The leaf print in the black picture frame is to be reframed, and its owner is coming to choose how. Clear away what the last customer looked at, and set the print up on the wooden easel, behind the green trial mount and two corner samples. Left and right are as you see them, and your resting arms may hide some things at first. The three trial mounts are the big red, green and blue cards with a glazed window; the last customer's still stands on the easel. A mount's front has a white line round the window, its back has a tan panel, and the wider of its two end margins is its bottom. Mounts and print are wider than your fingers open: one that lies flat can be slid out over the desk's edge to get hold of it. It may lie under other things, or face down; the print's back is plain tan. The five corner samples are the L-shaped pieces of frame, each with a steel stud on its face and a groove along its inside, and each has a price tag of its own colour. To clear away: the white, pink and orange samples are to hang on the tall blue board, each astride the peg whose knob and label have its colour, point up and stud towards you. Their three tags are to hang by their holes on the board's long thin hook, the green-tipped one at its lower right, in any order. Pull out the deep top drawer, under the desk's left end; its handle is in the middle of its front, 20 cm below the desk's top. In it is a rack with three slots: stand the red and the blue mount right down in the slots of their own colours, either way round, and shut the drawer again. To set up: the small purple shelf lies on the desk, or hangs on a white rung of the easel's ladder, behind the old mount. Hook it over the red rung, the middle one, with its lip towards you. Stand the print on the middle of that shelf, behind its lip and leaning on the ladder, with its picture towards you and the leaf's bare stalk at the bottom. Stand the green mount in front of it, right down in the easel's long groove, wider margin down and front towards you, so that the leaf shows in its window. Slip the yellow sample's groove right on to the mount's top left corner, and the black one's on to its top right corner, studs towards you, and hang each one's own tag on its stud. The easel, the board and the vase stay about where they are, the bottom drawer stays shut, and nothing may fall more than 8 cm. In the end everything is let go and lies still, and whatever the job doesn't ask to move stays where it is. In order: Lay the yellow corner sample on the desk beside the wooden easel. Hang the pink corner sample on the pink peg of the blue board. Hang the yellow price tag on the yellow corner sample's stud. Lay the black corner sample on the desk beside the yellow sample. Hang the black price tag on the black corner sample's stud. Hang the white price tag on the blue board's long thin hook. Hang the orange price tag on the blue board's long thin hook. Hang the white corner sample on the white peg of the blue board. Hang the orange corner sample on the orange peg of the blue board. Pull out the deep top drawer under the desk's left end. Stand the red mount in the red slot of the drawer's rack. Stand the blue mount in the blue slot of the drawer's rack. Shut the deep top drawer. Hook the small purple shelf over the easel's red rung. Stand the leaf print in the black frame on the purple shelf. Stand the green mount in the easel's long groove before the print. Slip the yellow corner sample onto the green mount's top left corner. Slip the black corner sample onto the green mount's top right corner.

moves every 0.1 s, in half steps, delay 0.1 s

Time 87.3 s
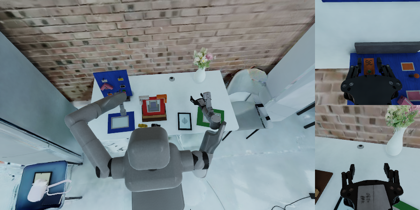C562 R567754406472528592596499529070e565779282 L426795424495587549401501488037e390700333

hold
hold
L502482490
L503466481
L504454479
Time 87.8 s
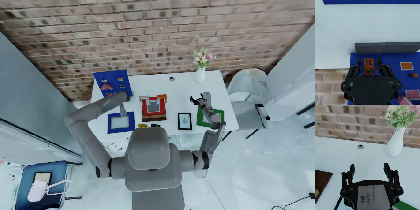C562 R567754406472528592596499529070e565779282 L427792422494587549401500488038e389698332

L503452477
L525442454500502500496
L547432433
L562422422503504501500
L562420418e480476470
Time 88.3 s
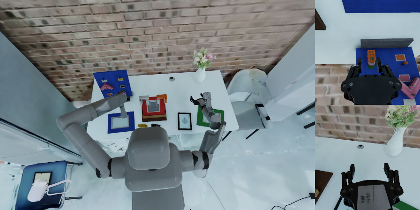C562 R567754406472528592596499529070e565779282 L434778408493587548401499488035e385691326

L561424416502504499500e483478472
L559428417502506499500
L552436431503506501500
L551444442
L552452455504504500500
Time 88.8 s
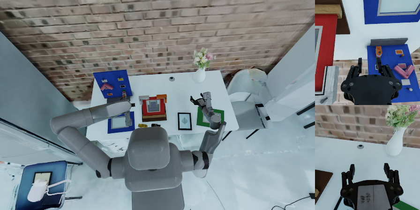C562 R567754406472528592596499529070e565779282 L447762389494587548401499490035e384684321

L558458463504504500500e532446503
L563464479504504500500e547438512
L564462496507504501500
L564464515506502499500
L560464530508502499500
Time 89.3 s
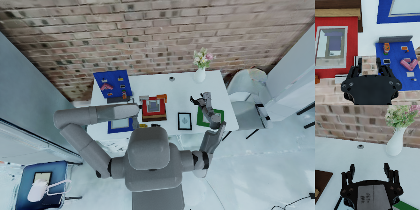C562 R567754406472528592596499529070e565779282 L462754384495586551400499492035e392674324

L534478522e540466506
L511492506e522472495
L497494503
hold
hold
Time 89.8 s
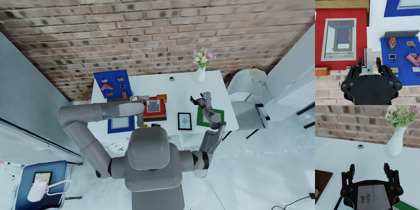C562 R567754406472528592596499529070e565779282 L466751387496584554400500493035e398670326

hold
L500512511
L501524517
L498530514
L498522510e518486501
L500518509e519480498
L496510511
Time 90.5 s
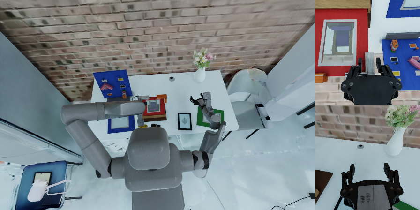C562 R567754406472528592596499529070e565779282 L467756390497584554400501493035e400670327

L497512508
L499512507
L501514506
L501514506e512494501
L500512504e511490500
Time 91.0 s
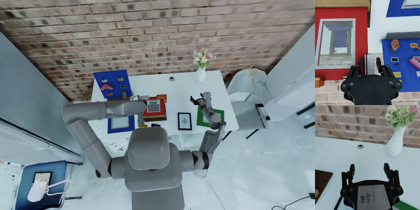C562 R567754406472528592596499529070e565779282 L467759392497584554400501493035e402669328

L497502503501500502465
L498500501500500500465
L500500500500500500477
L500500500500500500479
L500500500500500500479
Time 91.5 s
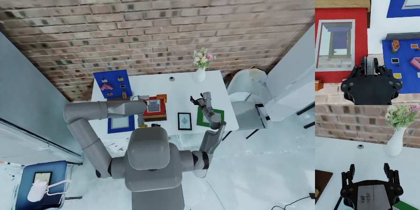C562 R567754406472528592596499529070e565779282 L466759393496584554400500493021e403668327

L500500500500500500479
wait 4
L490490502
L479480503
L474474505
L473474503
L436472513501502513490
L398468526502504523490
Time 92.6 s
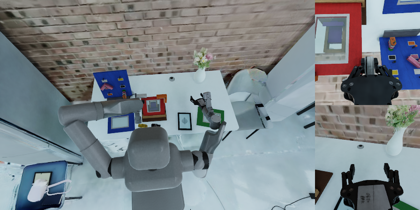C562 R567754406472528592596499529070e565779282 L458754394494584554400496494021e399667323

L376478542500502530490
L372490553502502534490
L371496554501502537490
L371498549498502536490e470532500
L371496549500502535490e464542503
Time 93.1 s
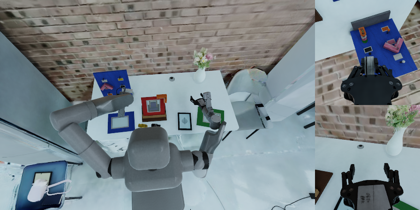C562 R567754406472528592596499529070e565779282 L426749407470577556407465499021e394667319

L372502546498502534490
L371500545497502537490
L369498545498502536490e472544506
L377498548498500534490e470556511
L386500549499498531490
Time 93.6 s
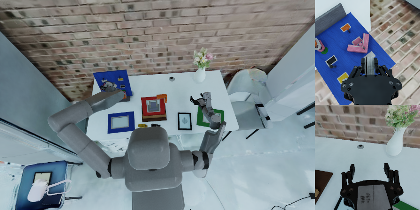C562 R567754406472528592596499529070e565779282 L397748419450565557422438502021e388675321

L439502530499500518490
L480506505e495516502
Le494512501
hold
hold
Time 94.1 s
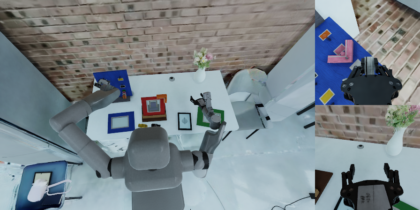C562 R567754406472528592596499529070e565779282 L387748424443559557429430502021e387680323

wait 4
L499502507
L499502513
L500504524
L500504530e506522519
L499504531e507524521
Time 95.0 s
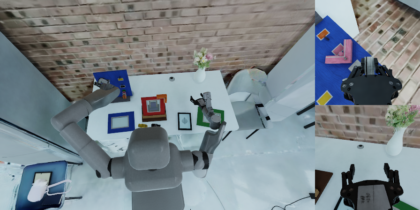C562 R567754406472528592596499529070e565779282 L385748427443559557429430502021e387681324

L501508528
L502504519
L503502516
L501504517
L501504517
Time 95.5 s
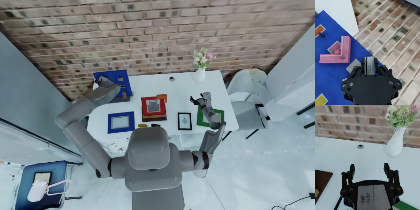C562 R567754406472528592596499529070e565779282 L385749432443559557429430502021e389685328

L502502514
L503504507
L503508503
L503510501
L503510501
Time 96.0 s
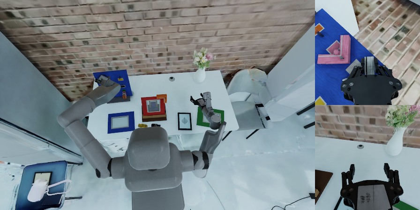C562 R567754406472528592596499529070e565779282 L385750434443559557429430502021e391685329

L503506501
L503504501
L503504501
L503504501
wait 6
L500500500499500498514
L500500500499500498514
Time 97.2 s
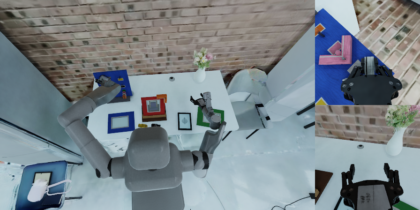C562 R567754406472528592596499529070e565779282 L385751435443560557428430502022e391686329

L499500498500500500512
hold
hold
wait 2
L512486488
L523474479
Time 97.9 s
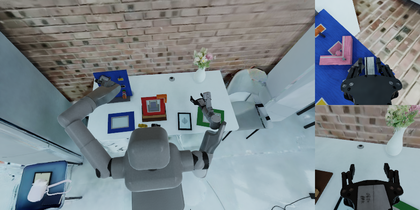C562 R567754406472528592596499529070e565779282 L385752434443560557429430502034e391686329

L531464475
L530464474
L551476473506500484500
L573486472513500470500
L584490478520500461500
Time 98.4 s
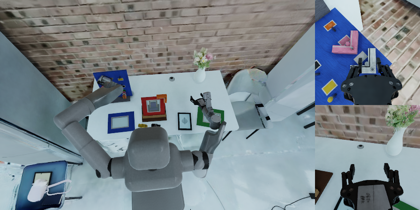C562 R567754406472528592596499529070e565779282 L397746426449563559421438498034e388683325

L587492483520498456500
L594494489521498453500
L600494493524498450500
L606498488522496446500
L608496487521496445500
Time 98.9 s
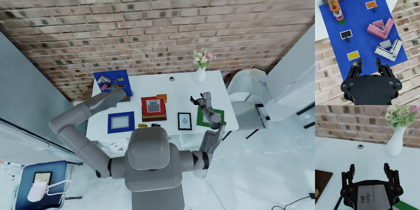C562 R567754406472528592596499529070e565779282 L421745423476566571403480486034e383686321

L609492484521498445500
L609492480521496445500
L610488477519494444500
L613488474517496444500
L610482473519496445500
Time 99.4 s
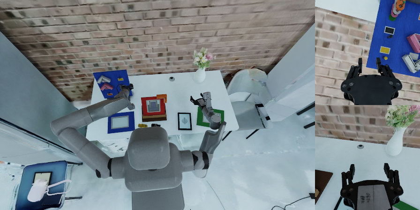C562 R567754406472528592596499529070e565779282 L446742419501558582406528482034e381692321

L611482468517496444500
L613480463516496442500
L608478463517496444500e523560536
L602482459514498448500e531564539
L598486459509498448500
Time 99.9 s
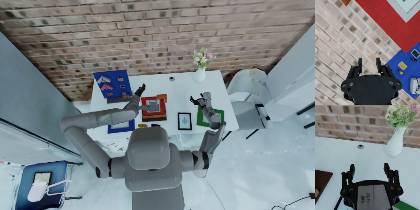C562 R567754406472528592596499529070e565779282 L474735411521535591437576486034e385704328

L583486461508498455500
L571490464507498462500
L560492467505498467500
L555492467504498470500e543564522
L546496466504496474500e541592512
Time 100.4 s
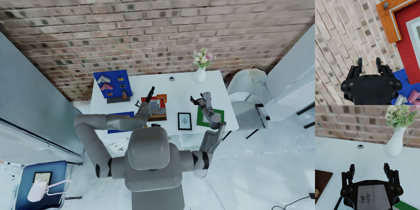C562 R567754406472528592596499529070e565779282 L489731404527520594465593490034e393716335

L541508464500498476500
L536524462495498478500
L529530463494496481500e544614476
L525538463494494481500e546612466
L523544463491494480500
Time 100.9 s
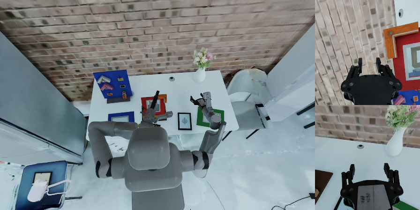C562 R567754406472528592596499529070e565779282 L497733396526514596483598490034e403740334

L516546471487494482500
L504542479488492483500e535580451
L493540485489488485500e533576446
L491544489486488484500
L495526494491492491500
